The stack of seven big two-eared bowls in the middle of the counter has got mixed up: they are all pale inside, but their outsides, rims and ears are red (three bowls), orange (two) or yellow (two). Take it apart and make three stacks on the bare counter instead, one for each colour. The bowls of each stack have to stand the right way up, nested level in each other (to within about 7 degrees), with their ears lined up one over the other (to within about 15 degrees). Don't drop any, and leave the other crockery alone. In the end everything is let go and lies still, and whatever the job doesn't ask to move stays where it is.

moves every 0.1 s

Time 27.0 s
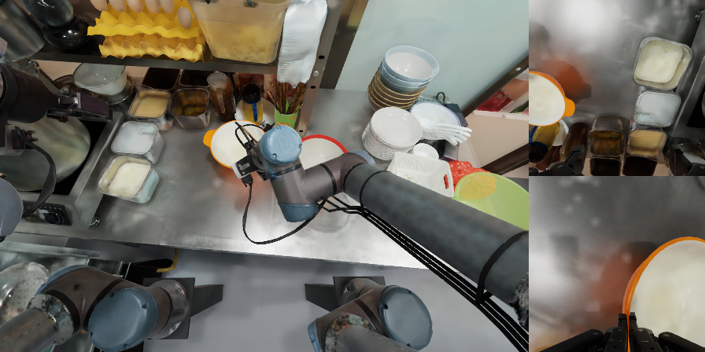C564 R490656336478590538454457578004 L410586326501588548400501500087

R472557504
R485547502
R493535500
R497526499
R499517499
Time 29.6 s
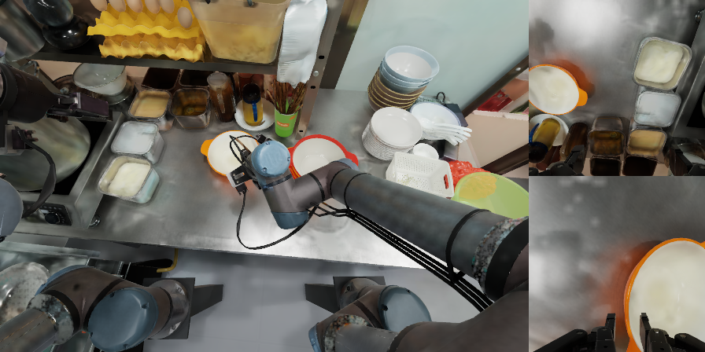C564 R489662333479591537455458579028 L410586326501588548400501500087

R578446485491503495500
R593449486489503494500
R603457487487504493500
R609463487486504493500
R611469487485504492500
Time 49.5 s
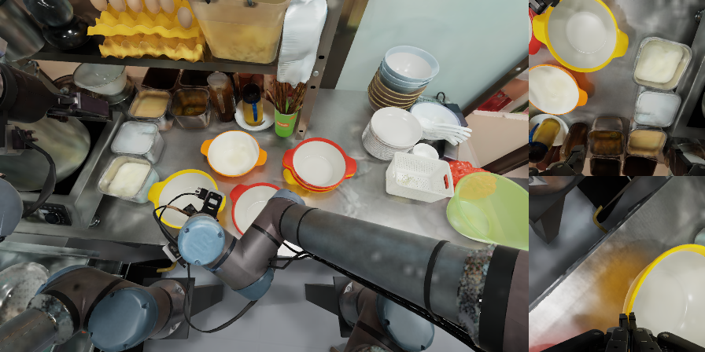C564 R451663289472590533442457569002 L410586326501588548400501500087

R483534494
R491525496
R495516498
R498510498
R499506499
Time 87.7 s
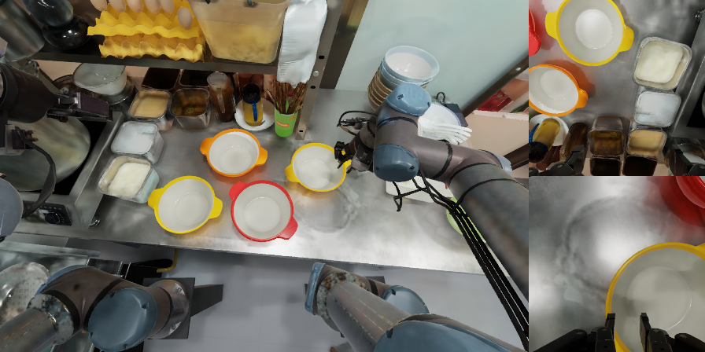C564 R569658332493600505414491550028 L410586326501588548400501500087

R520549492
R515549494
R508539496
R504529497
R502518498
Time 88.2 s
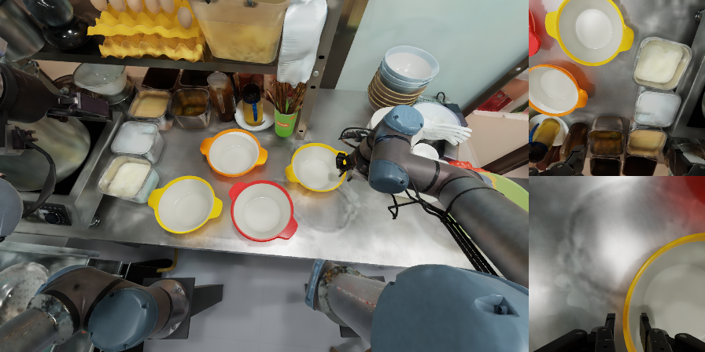C564 R573670330493600505414491550028 L410586326501588548400501500087

R500511499
R500506499
R500503499
R499502499
hold
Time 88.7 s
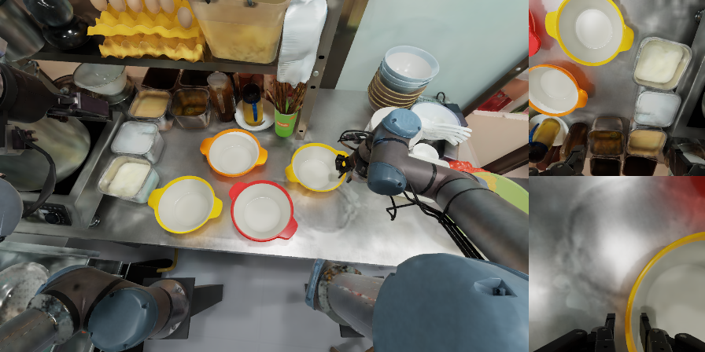C564 R573672330493600505414491550028 L410586326501588548400501500087

hold
R499501499500500500472
R499501499500500500472
R499501500500500500472
hold
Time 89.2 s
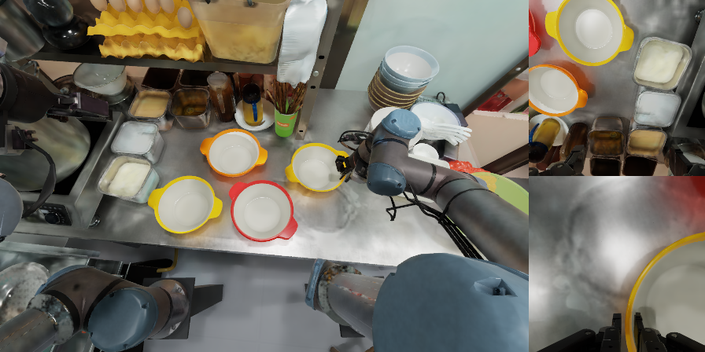C564 R573672330493600505414491550011 L410586326501588548400501500087

R500501500500500500485
R500501500500500500493
R500496500500500500494
R500491500500500500494
R500483500504500507494
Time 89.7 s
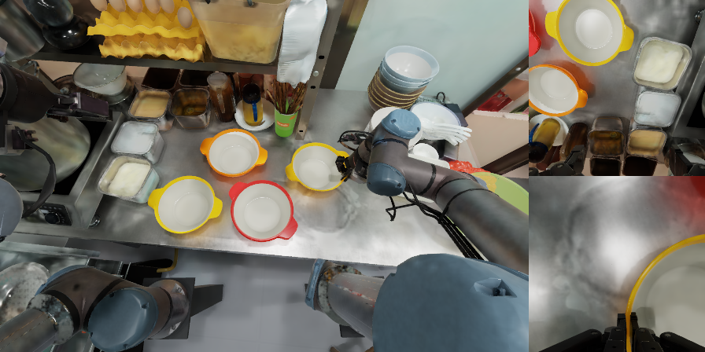C564 R573672330492600505414491550006 L410586326501588548400501500087

R500475500508500514494
R499468500514500524494
R498463499518500531495
R494462498516500527495
R490461498513500520496
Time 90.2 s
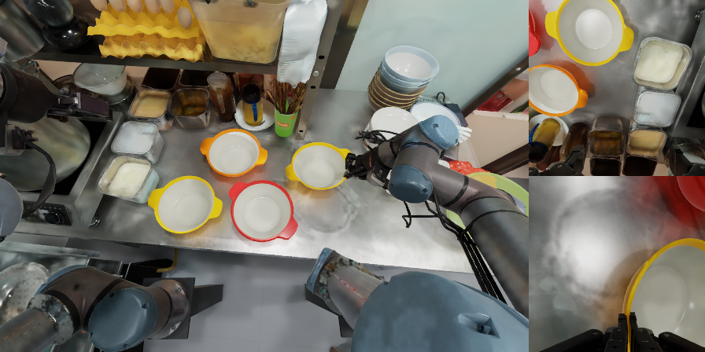C564 R572663329470594517419466547004 L410586326501588548400501500087

R490468499508500512496
R491475499505500507496
R494484499502500503496
R497489500
R499493500
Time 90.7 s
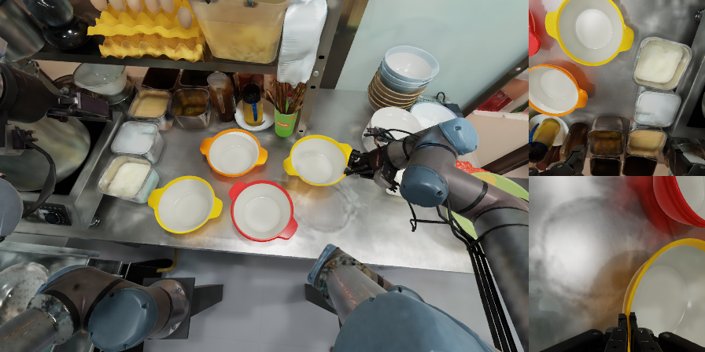C564 R570657329463590521422457545004 L410586326501588548400501500087

R500496501
R500497501
R500498501
R500498501
R500498501
R500498501
R500498501
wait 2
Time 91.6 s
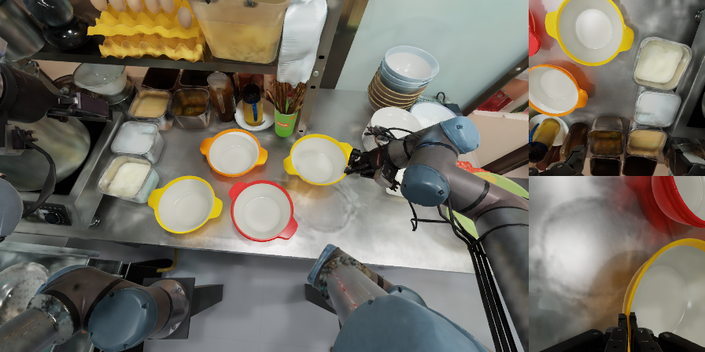C564 R570656329463590522422457545004 L410586326501588548400501500087

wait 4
R494497497500501500496
R487493494500502500496
R468482487500504500496
R452473481500506501496
R432468474500508501496
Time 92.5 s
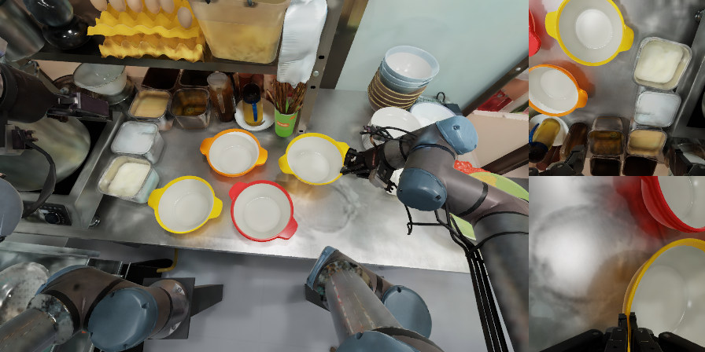C564 R564652327463590523423457547004 L410586326501588548400501500087

R417465468500510501496
R405471464500511500496
R398478461500512500496
R394486459500512500496
R392492458500512500496
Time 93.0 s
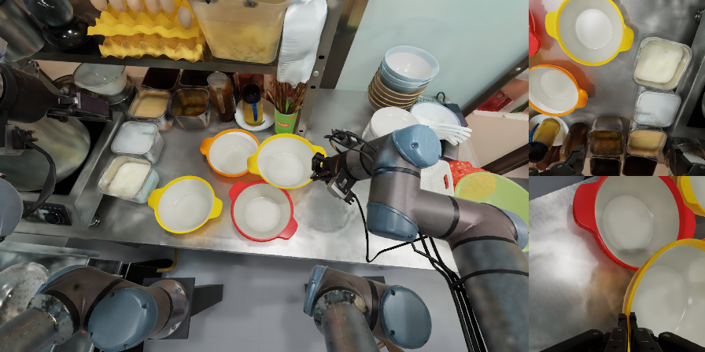C564 R535644317466590527429457556004 L410586326501588548400501500087

R391496458500512500496
R390498458501513501496
R390500458501513501496
R389501458501513501496
R388500459501513501496
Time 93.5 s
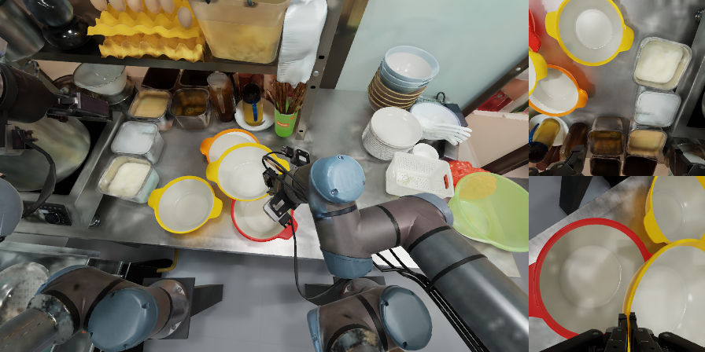C564 R503643305470590531437457565004 L410586326501588548400501500087

R388500460501513501496
R388503460501513501496
R387506460501513500496
R390513461500512500496
R392520462500512500496
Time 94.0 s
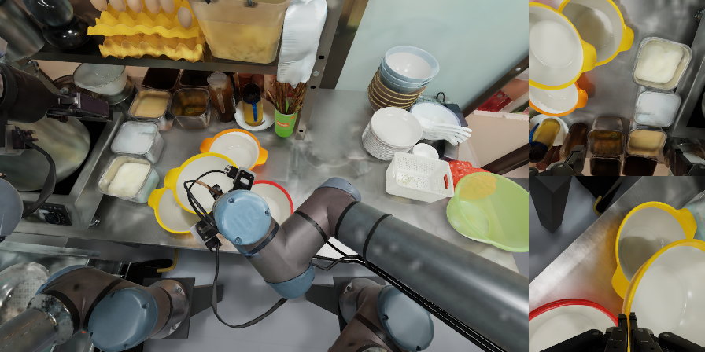C564 R469644294474590535446457572004 L410586326501588548400501500087

R408534467500510500496
R424547473501508500496
R448555481501506500496
R466560488501504500496
R481553493
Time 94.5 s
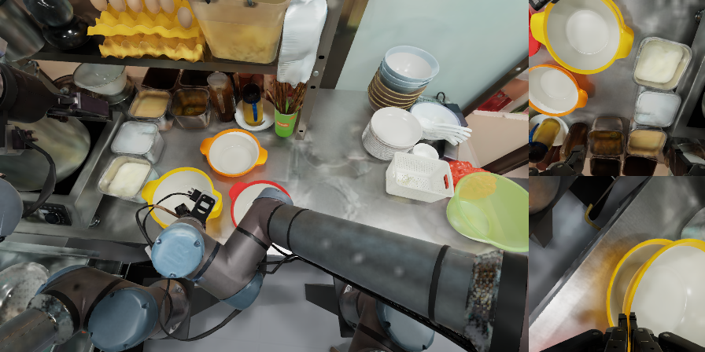C564 R448657287477590537452457576004 L410586326501588548400501500087

R490546497
R497535498
R499526499
R500517500
R501510500
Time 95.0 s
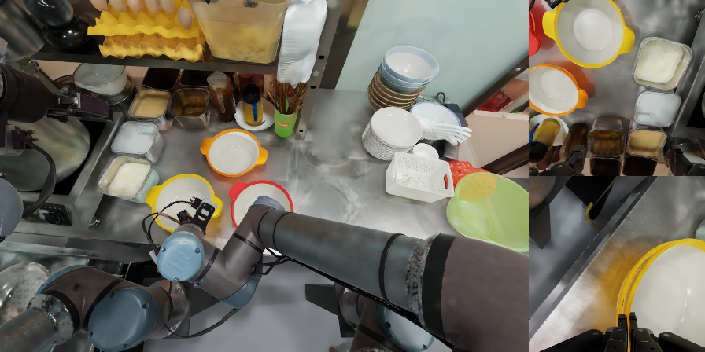C564 R446667286477590537453456577004 L410586326501588548400501500087

R501506500
R501504500
R501503500
R501502500
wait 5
R500501500500500500536
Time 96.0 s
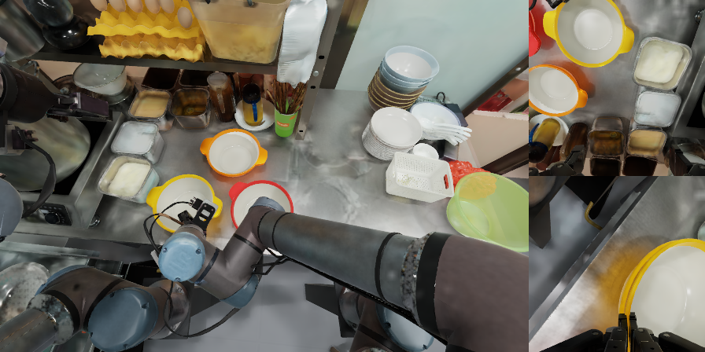C564 R446668286478590537453456577004 L410586326501588548400501500087

R500501500500500500536
R500500500500500500536
R500500500500500500536
R502493497500500500525
R504486494500500500511
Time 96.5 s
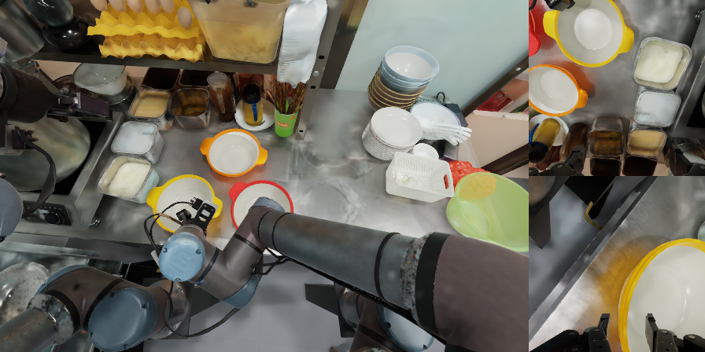C564 R447668286478590537453456576040 L410586326501588548400501500087

R512471490
R519458487499499500500
R541456496498499499500
R562457505496498498500
R581463518495497497500
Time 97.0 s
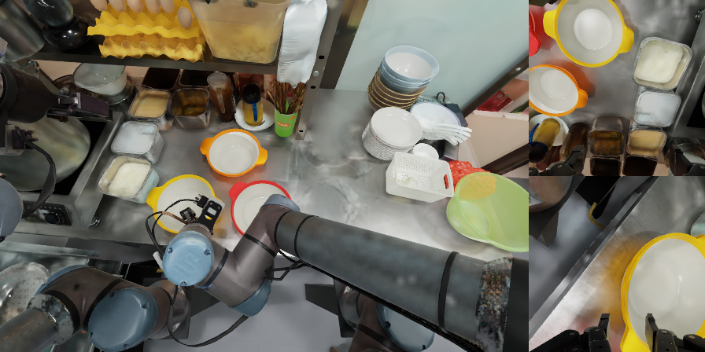C564 R455657285478591536452458577040 L410586326501588548400501500087

R594468526494497496500
R601471530494496496500
R605474533493496496500
R607475533493496496500
R607475534493496496500
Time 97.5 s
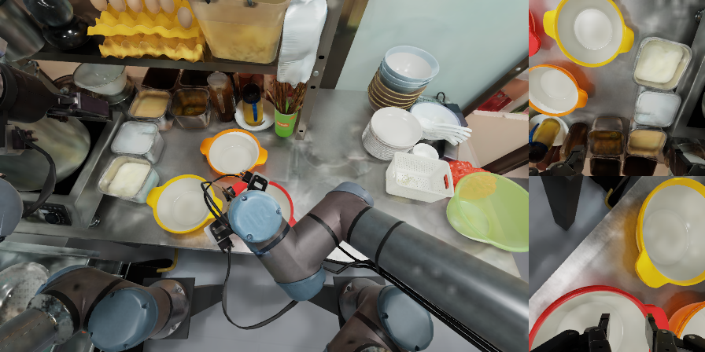C564 R485648294481594529447465577040 L410586326501588548400501500087

R607475533493496496500
R607475533494496496500
R607475533494496496500
R607476533494497496500
R599477531494497496500
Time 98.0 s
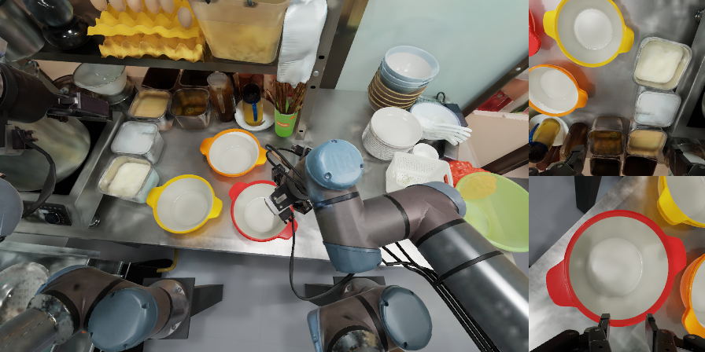C564 R517641305484596522442473577040 L410586326501588548400501500087

R591478529495497497500
R574481523496497497500
R560484519497498498500
R543488513498499498500
R530491509
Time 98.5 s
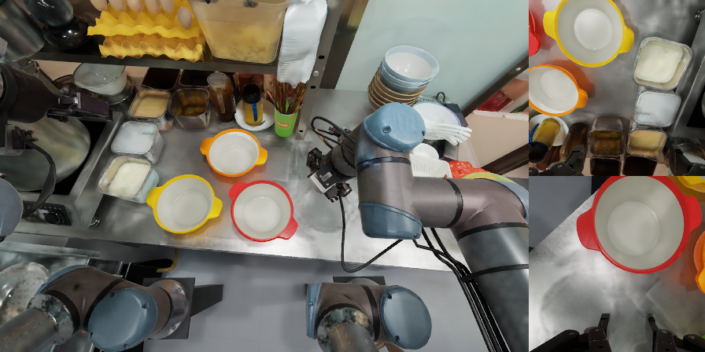C564 R539636311487598517440478577040 L410586326501588548400501500087

R519494506
R511496503
R506497502
R503498501
R502498501
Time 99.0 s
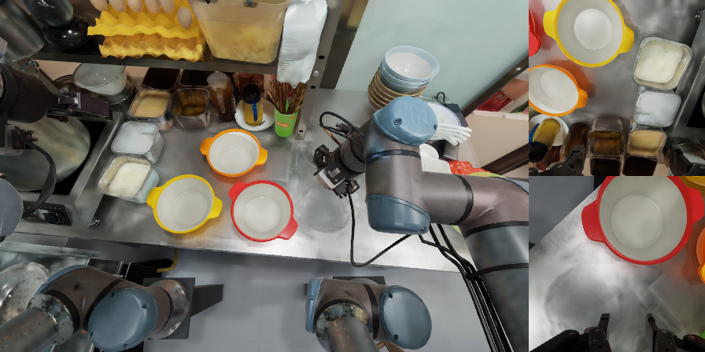C564 R542635312488598517440479577040 L410586326501588548400501500087

hold
hold
hold
hold
hold
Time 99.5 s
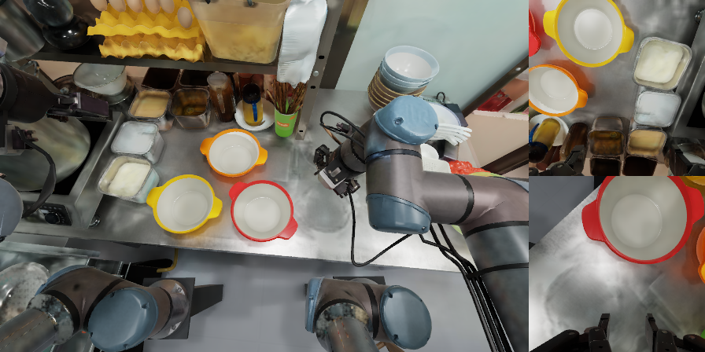C564 R543635312488598517440479577040 L410586326501588548400501500087

hold
hold
hold
hold
hold
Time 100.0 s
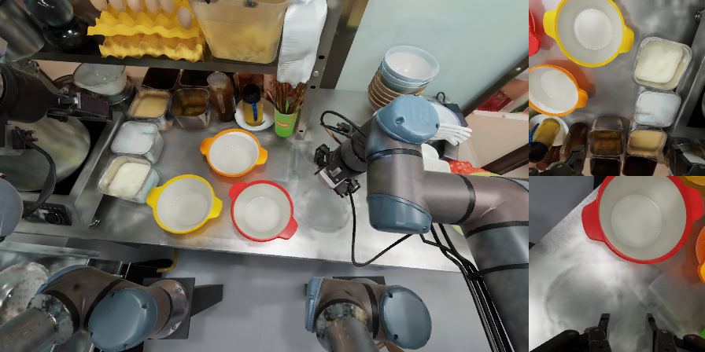C564 R543635313488598517440479577040 L410586326501588548400501500087

done
